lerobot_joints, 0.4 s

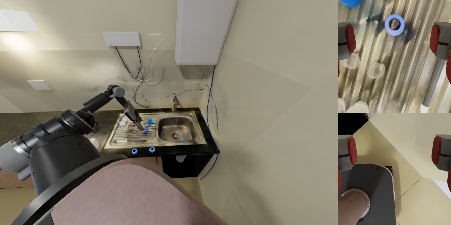R joints -143 107 -135 100 -68 -55 -125, 224 -261 -109, 41 -4 -91, -9 -100 0, 106. L joints -98 -38 90 -94 -61 87 31, 399 609 97, 22 -16 -96, -60 -80 0, 106. Torso joints 235. Base. Head 35 42. Camera 63 43 802, 61 43 -67, 58 -81 0
{"right_j1.pos": -142.7, "right_j2.pos": 106.9, "right_j3.pos": -135.1, "right_j4.pos": 99.8, "right_j5.pos": -68.0, "right_j6.pos": -54.9, "right_j7.pos": -125.5, "right_grip.pos": 100, "left_j1.pos": -98.2, "left_j2.pos": -38.1, "left_j3.pos": 90.0, "left_j4.pos": -94.2, "left_j5.pos": -61.1, "left_j6.pos": 87.5, "left_j7.pos": 30.9, "left_grip.pos": 100, "t1.pos": 235.4, "forward.pos": 0.0, "left.pos": 0.0, "turn_left.pos": 0.0, "pan.pos": 34.9, "tilt.pos": 41.9}

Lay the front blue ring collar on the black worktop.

{"right_j1.pos": -142.7, "right_j2.pos": 106.9, "right_j3.pos": -135.1, "right_j4.pos": 99.8, "right_j5.pos": -68.0, "right_j6.pos": -54.9, "right_j7.pos": -125.5, "right_grip.pos": 100, "left_j1.pos": -97.8, "left_j2.pos": -41.9, "left_j3.pos": 93.5, "left_j4.pos": -90.2, "left_j5.pos": -57.6, "left_j6.pos": 81.8, "left_j7.pos": 32.5, "left_grip.pos": 68, "t1.pos": 235.3, "forward.pos": 0.0, "left.pos": 0.0, "turn_left.pos": 0.0, "pan.pos": 34.9, "tilt.pos": 41.9}
